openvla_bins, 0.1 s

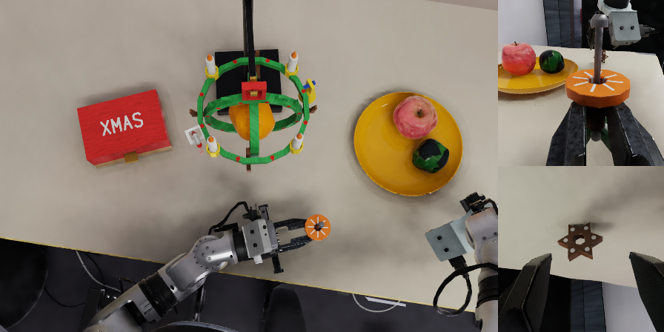R 389 85 772, 42 0 91, -44 -87 21, 59. L 105 101 757, 97 -23 -3, 22 95 -24, 14. Camera 828, 0 -24 -97

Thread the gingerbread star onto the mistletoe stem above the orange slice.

129 128 128 128 128 128 185 128 128 128 128 128 128 0
